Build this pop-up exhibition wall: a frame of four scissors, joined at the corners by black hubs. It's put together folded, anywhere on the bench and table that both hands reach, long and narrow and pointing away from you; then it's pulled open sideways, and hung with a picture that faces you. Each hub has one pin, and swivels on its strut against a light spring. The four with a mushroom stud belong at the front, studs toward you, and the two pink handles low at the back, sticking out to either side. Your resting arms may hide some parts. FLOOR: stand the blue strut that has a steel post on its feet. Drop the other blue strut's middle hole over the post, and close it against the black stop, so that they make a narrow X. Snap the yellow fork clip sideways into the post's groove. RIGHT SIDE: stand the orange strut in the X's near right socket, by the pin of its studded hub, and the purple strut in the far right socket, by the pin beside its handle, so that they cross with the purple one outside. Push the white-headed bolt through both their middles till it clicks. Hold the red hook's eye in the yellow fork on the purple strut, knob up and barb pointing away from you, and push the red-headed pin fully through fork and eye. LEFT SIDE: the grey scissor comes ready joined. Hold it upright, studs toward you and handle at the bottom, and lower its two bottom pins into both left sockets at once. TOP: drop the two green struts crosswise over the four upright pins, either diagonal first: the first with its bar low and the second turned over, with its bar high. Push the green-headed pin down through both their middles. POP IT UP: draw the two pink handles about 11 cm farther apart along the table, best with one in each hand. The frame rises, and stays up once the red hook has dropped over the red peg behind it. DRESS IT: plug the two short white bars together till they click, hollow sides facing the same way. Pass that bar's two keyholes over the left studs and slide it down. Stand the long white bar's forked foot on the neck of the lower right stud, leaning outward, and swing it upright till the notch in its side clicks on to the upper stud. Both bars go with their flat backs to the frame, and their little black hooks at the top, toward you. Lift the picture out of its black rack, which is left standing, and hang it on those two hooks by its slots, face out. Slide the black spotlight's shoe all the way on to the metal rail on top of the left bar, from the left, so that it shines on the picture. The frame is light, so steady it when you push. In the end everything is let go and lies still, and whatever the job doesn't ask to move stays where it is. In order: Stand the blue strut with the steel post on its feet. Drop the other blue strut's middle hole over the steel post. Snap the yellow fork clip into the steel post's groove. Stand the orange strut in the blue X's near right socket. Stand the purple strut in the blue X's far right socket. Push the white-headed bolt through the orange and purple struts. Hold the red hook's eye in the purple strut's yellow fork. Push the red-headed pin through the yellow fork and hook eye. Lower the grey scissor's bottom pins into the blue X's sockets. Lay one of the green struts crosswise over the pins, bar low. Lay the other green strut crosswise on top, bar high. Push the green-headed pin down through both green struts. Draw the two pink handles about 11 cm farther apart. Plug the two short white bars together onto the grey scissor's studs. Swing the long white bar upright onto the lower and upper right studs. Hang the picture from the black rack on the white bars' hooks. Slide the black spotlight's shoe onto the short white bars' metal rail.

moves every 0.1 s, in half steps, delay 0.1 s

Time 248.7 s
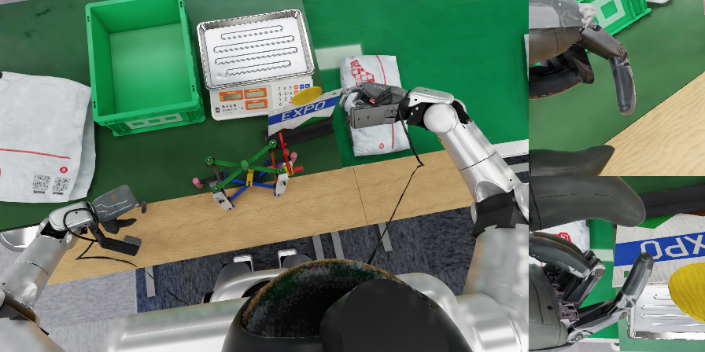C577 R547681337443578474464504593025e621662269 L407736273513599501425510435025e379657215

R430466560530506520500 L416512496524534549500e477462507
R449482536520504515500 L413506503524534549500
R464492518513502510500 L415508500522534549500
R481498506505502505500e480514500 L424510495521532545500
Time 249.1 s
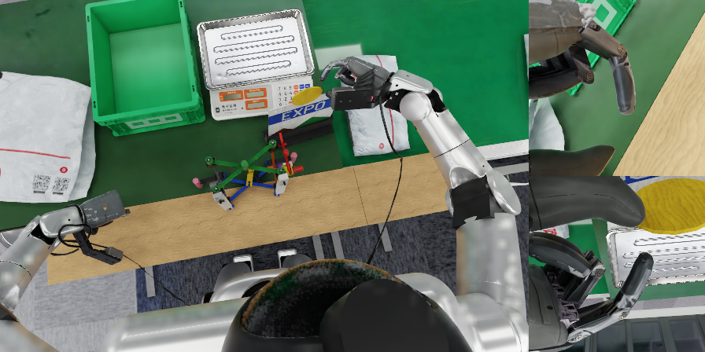C577 R537676345434574488468486594025e612663274 L391739271483597516412492454025e376652215

R492502499e488510499 L428510495521530541500
R496502498 L448506496514522530500
L466504496508512519500
L486502498505506509500
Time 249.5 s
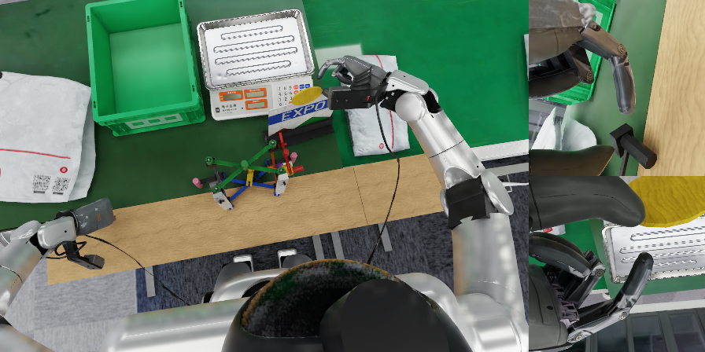C577 R536676346433574490468484594025e610665274 L378741271462586534409472469025e374649214

L496502500
hold
hold
hold
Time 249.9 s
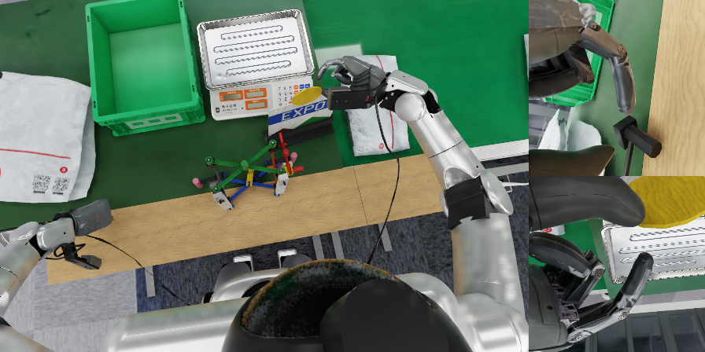C577 R536676346433574489468484594025e609665274 L378741271462585535409472470025e374650214

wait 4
R496504500 L498506502500500500496
R492510499 L495512505
R484520498 L491520511
R480528498 L488526515
R478528495 L490524517500500500493
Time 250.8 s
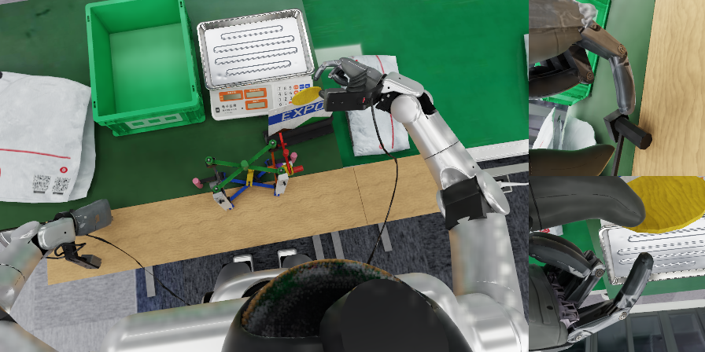C577 R533679346433574490468484594025e607666274 L375745272461585535409471469024e377652216

R478526495 L494520515500500500493
R484518496 L496512514
R490512497 L499508508
R496504498500500500477 L501504506
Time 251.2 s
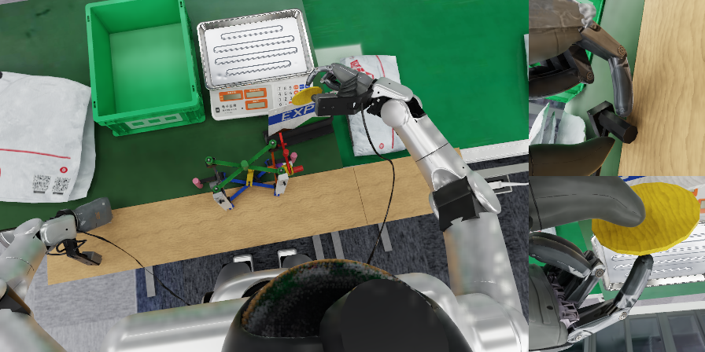C577 R530682345433574490468484594025e605667274 L374748273461586535409471469016e380656220

R498504498500500500477 L501502504
R500494500 L501498504500500500484
R500488500 L500498504500500500484
R502464500 L500492504500500500490
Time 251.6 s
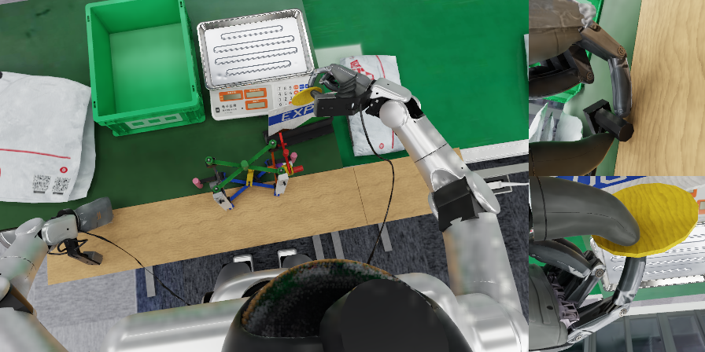C577 R529682345433574489468485594003e605667274 L374749273462586534409471470013e380656220

R504446502 L500486504500500500490
R503458504 L498488504502498500490
R502452502 L496474501
R502434502 L498460502
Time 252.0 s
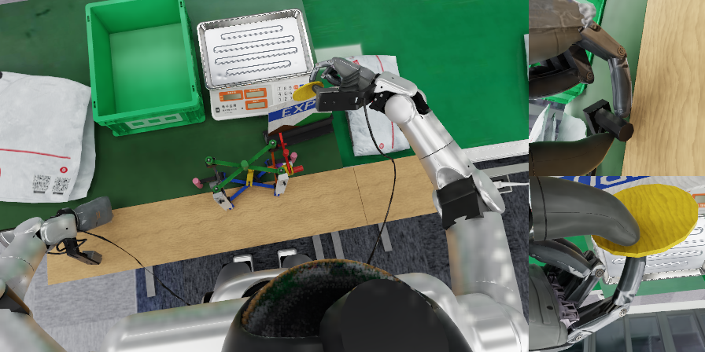C577 R530675345433574489468485594003e606665275 L375747274462586535409472470013e379655219

R502436502 L492460501
R504456502 L492466503
R504480502 L496480503
R504490502 L496490503
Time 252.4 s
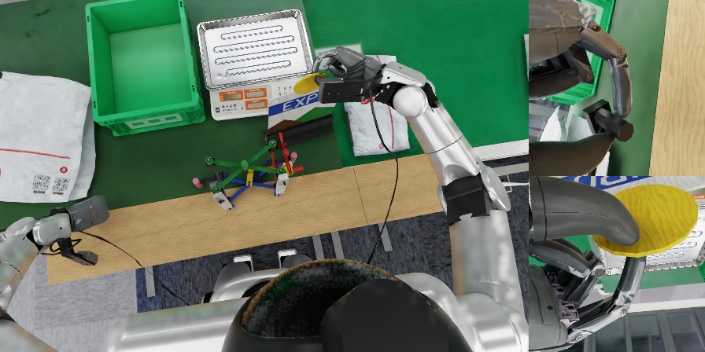C577 R530665345433574489468485594003e608663276 L374741273462586535409472469013e375650216

R502496502 L498496504
L498496504
L498496504
L498496504
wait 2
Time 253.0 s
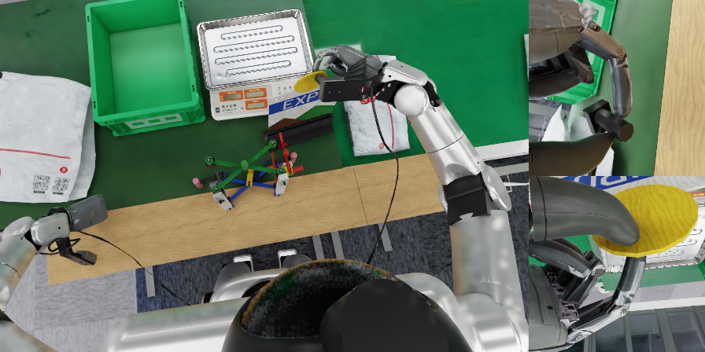C577 R530664345433574490468484594003e608662276 L374740274461585535409472469013e375649216

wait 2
R517500494 L512494499497494492490
R534500488 L523490497494488485490
R568504474 L541480493491478473490
R589506461 L558474489489468462490
R600510444 L566470486485464456490
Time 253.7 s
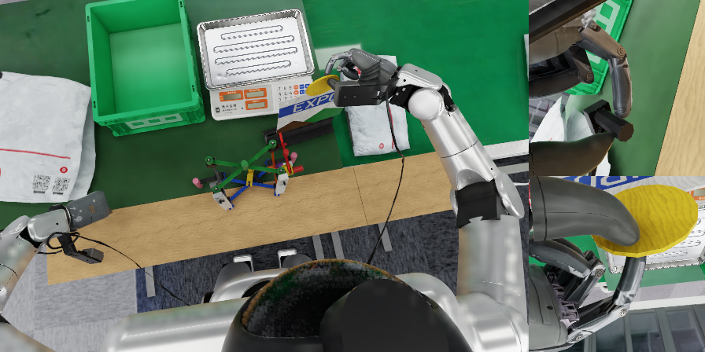C577 R541663340432573490468484593003e618662270 L383735274475594524412488455013e374648214

R596512427 L569470482484462454490
R580516407500500498499 L571470483484462454490
R563520395 L571470481482462453490
R539526382498496498499 L571470483482460451490
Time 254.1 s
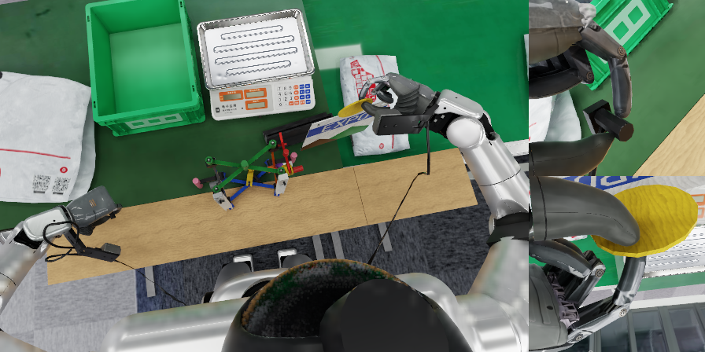C577 R556663325432573491468482593003e633660256 L396729272501599511426508434013e372647211

R523530378497494496499 L571470483484460454490
R495532378495492495499 L571472481484462454490
R474532384496492498499e528484439 L573472481482462451490
R445530394496490500499e503516462 L573474481482460453490
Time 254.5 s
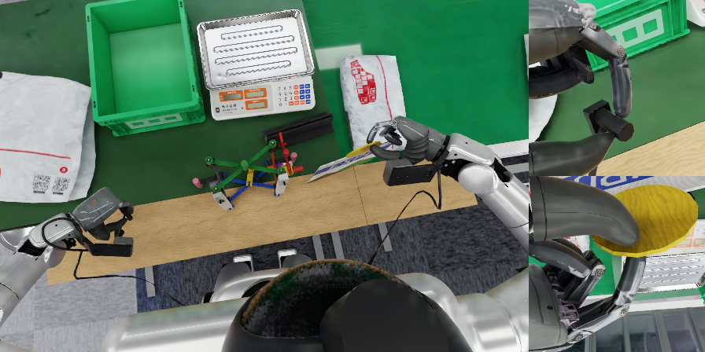C577 R557667302433573488464482592003e644655241 L411721271534594506455522413013e372647206

R425530406496490500499 L573472479482460453490
R405522424498492502499 L575472479484460452490
R393518438 L575472479484460452490
R381514453500500504499 L577472479482462451490
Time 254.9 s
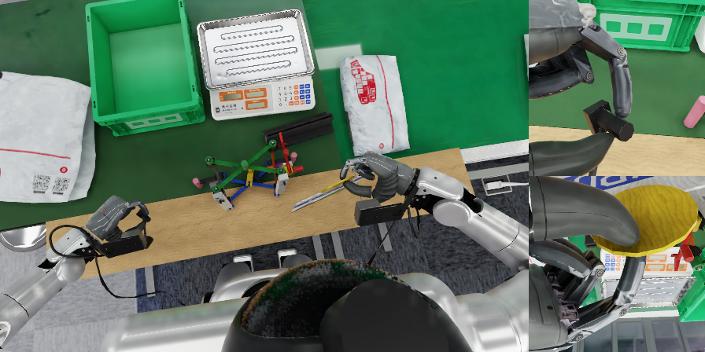C577 R542674285435575484460484590003e639664237 L426714269563577511492521403013e373648201

R376510461500504504499 L579470482482462449490
R379506469501506506499 L581470482484460450490
R382504473501508506499 L581472480482460449490
R397504483500510504499 L581470482482460449490e553562442
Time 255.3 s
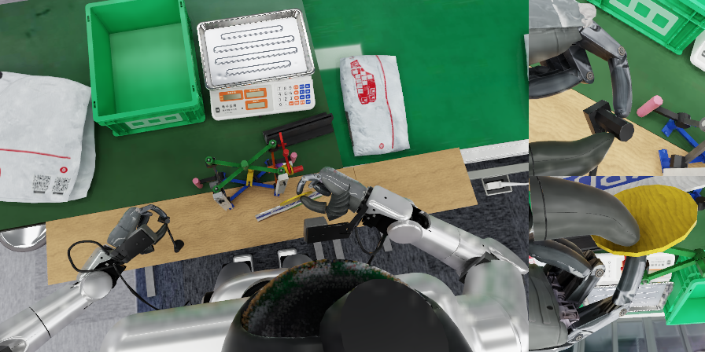C577 R516678278435575489465484592003e618683240 L443706266583549528530504405013e379657193

R409500489498508504499e391554485 L581468484482460449490e571570430
R427500505500506504499e403540482 L582474476482462449490
R438498514498508504499 L577474479484464454490
R459498519498506502499 L556480489488472466490
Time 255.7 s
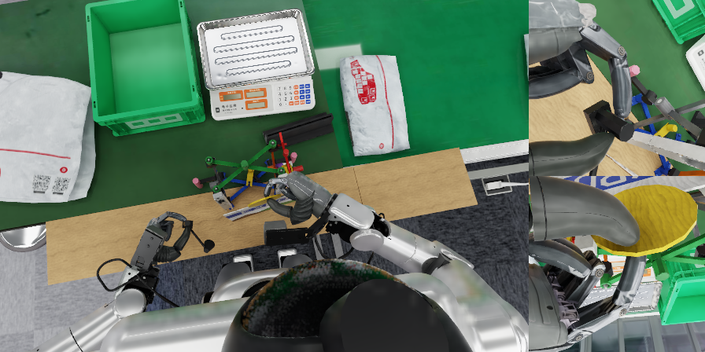C577 R501679279433574492471484594003e600692239 L457699264585525547552481417012e391668183

R474496513500502500499 L540488489491480475490e573530447
R489498509e472510484 L519494494496490487490
R494498501e478508479 L509500493497498496490
hold
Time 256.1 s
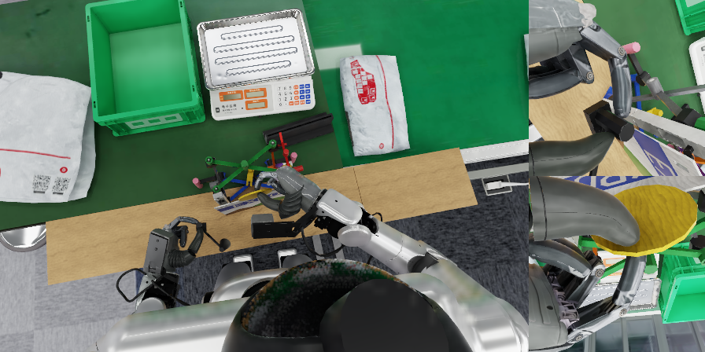C577 R498679281434575493472483594003e594693239 L462697263583518553556472422012e401673176

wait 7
R500500502
R500500504
R499500506e477508475
R497500506e470510468
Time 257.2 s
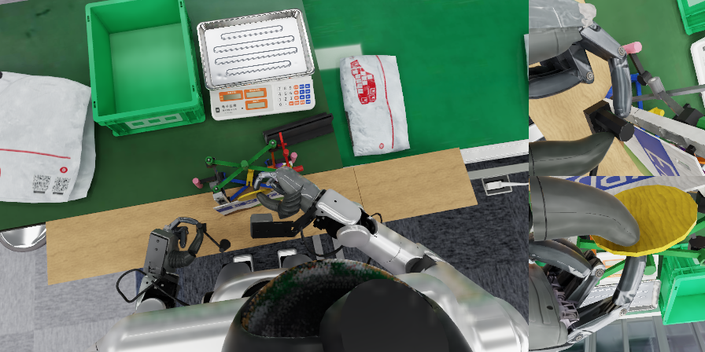C577 R497679281434575494472483594003e592694236 L462698263583518553556472422012e401673176

R496500501496500503499
R498500502
hold
Re486504486
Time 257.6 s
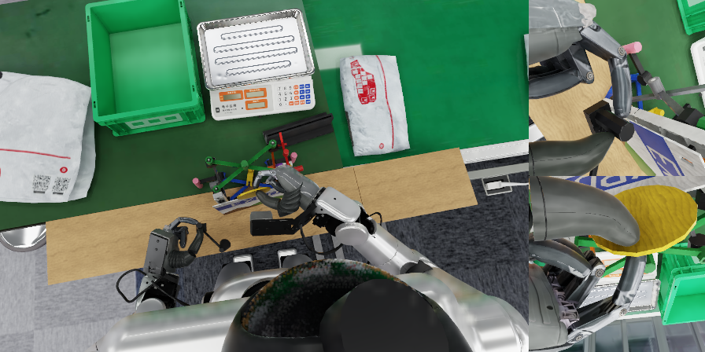C577 R497679282433574492472484595003e589695233 L462698263583518553556472422012e401673176

Re486504486
hold
hold
hold
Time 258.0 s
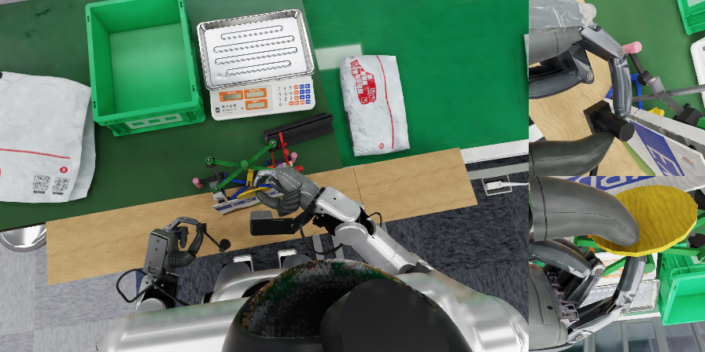C577 R497679282433574492472485595003e588695232 L462698263583518553556472422012e401673176

hold
hold
hold
hold
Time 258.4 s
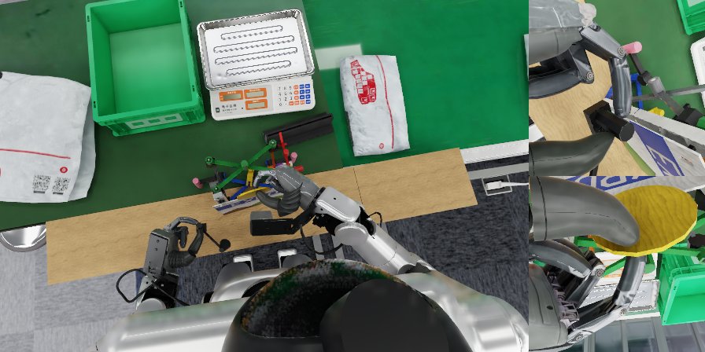C577 R497679282433574492472484595003e587695232 L462698263583518553556472422012e401673176

hold
R500500502
hold
R498502504498502500499
R497502506e476504483
R497500508e472504482
R495500507
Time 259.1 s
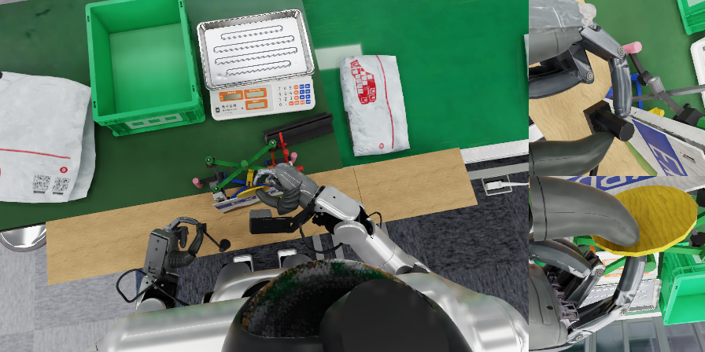C577 R496679283433574492472485595003e585696230 L462698263583518553556472422012e401673176

R495500509
R497500510
R497498508
R499500506e483500492
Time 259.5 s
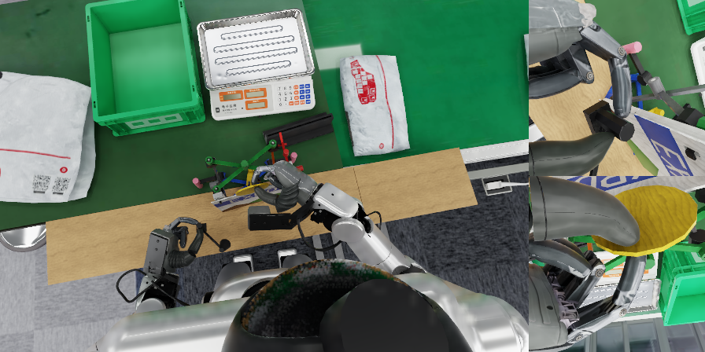C577 R496679284433574492473485595003e583696230 L462698263583518553556472422012e401673176

R500498504e485500490
hold
hold
hold
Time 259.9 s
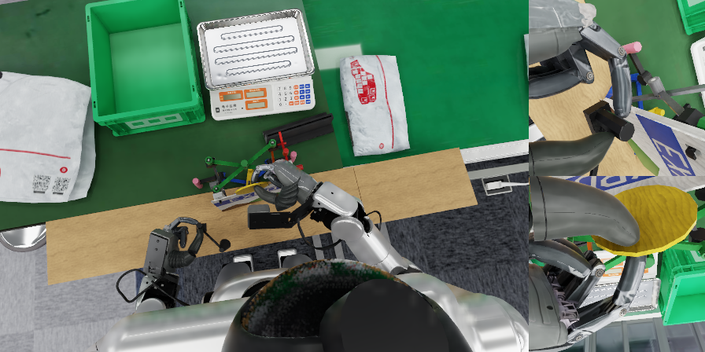C577 R496679285433574492473485595003e581696229 L462698263583518553556472422012e401673176

hold
R500502500 L500488504502496498490
L501476508504494497490
R500506500 L502458520507488491490
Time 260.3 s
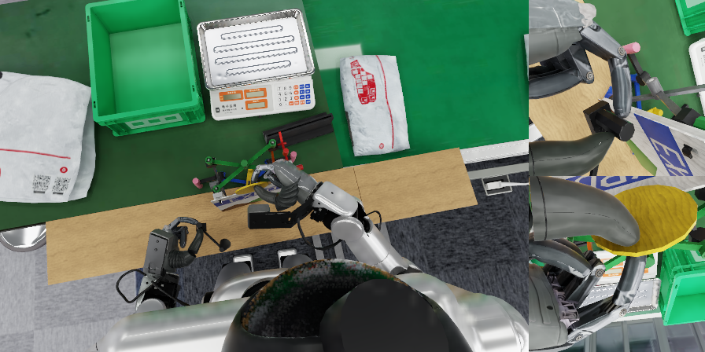C577 R496679285433574492473485595003e581696229 L462696263582517554557472423012e402673175

R500508500 L503446529509484489490e555518477
R500506500 L504462521505488493490e551514476
R500506500 L507474521503490490490
R500508498 L507474527505488491490
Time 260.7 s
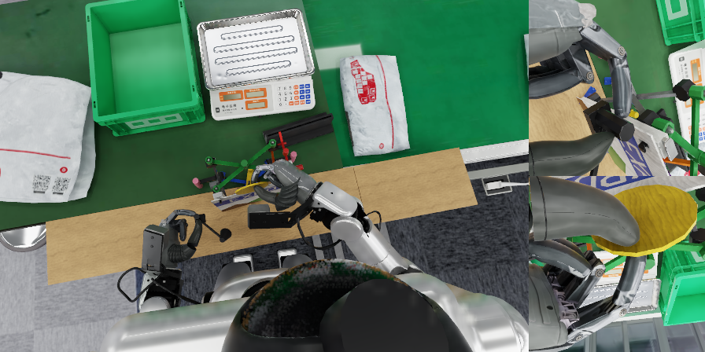C577 R496680285433574492473485595003e581696229 L463688267578510561562472426012e410676172

R500506498 L504472531509488493490e559520495
R500506500e493500493 L505478523507492495490e560514487
R500504500 L506490517501492492490
L506494517503494494490
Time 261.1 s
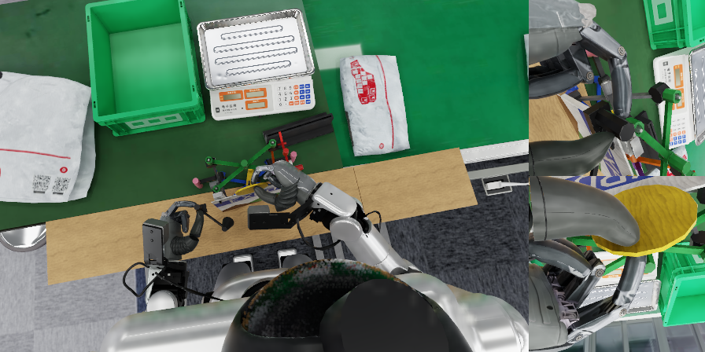C577 R496681285433574492472485595003e581696228 L464684272574504567565473429012e419679171

R500502500 L504494519504494497491e549508494
L502492516504494497491e558506489
R500504500 L505496511501494494491
L503496508
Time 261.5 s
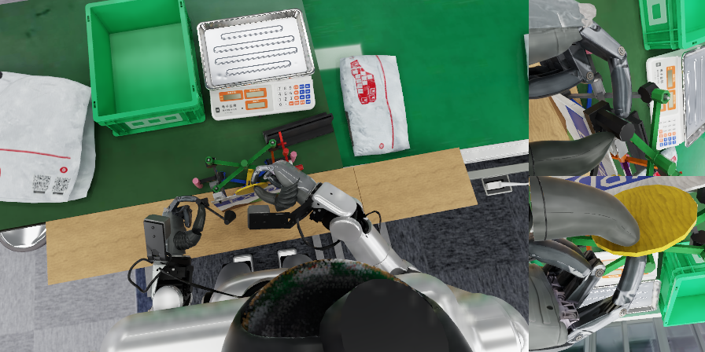C577 R496681285433573492473485595003e581696228 L465682275572501569567472431012e429680170

L501498510502496498491e543500493
L502496514e555500493
L503500508500496496491
L501500504
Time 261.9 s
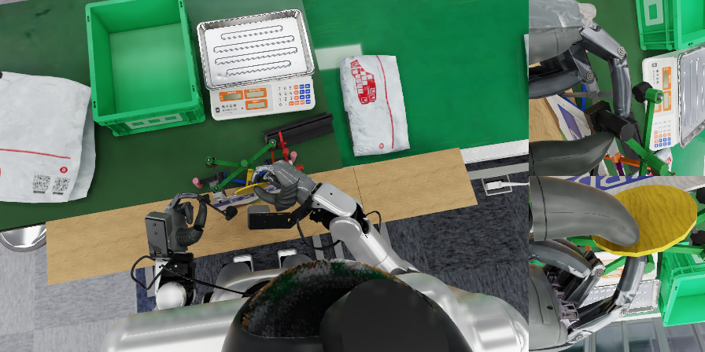C577 R495681285433573492473485595003e581696228 L465682277571499571568473432012e435680170

hold
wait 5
L502500502
L504500502e527496495
L504500502e529496494
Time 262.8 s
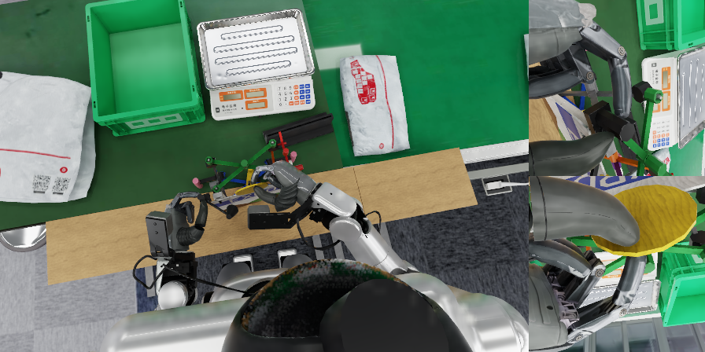C577 R495681285433573492473485595003e581696228 L466682278571499571568473432012e437680170

L504500500
L504500500
hold
hold
